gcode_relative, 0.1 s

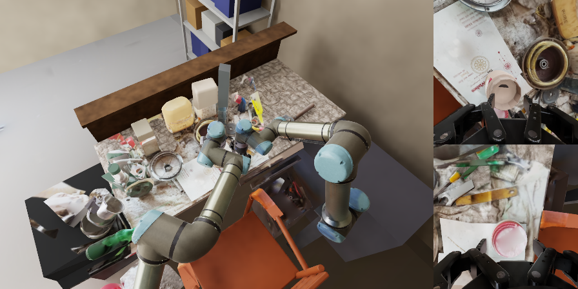R 535 -237 54, -1 0 -100, -99 -12 1, 87. L 600 -145 148, 19 -20 -96, 78 -56 28, 59. Camera 33 256 1267, 45 -30 -84, -56 -83 0

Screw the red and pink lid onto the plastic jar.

T1 G91 G1 X0.4 Y0.0 Z-6.6 A0.0 B0.0 C-0.3 S87.6
T2 G91 G1 X0.2 Y0.1 Z3.4 A-0.2 B0.3 C0.4 S58.1
